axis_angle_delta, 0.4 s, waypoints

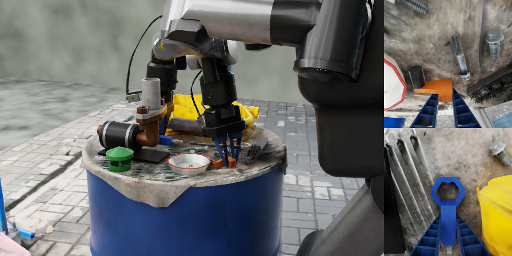R 523 -112 11, 9 1 -100, 9 -100 0, 22. L 263 -31 12, -18 3 -98, -52 -85 7, 20. Camera -121 973 430, 42 -86 -29, -90 -44 0

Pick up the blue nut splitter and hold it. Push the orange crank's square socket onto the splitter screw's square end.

right position: 0.2 0.1 3.5; rotation: 1.00 0.09 0.05 4.2; gripper: 0.0
left position: 0.4 1.1 5.6; rotation: -0.62 -0.28 -0.74 13.1; gripper: 0.0
